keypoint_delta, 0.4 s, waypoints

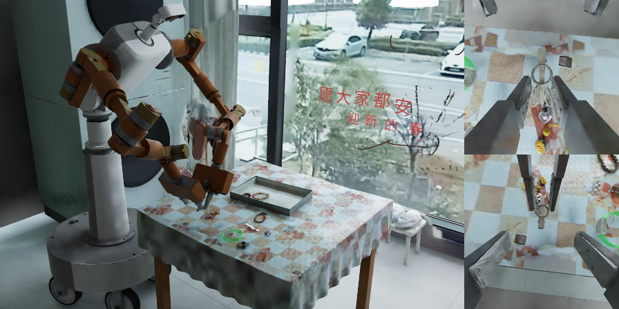R -145 782 1604, 30 85 44, 82 0 -57, 60. L -111 811 1652, -31 85 -43, -81 0 59, 18. Camera 881, 0 34 94, 100 0 0

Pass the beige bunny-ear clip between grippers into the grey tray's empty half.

R500500500504500497496500503 L588502531516499479515499494
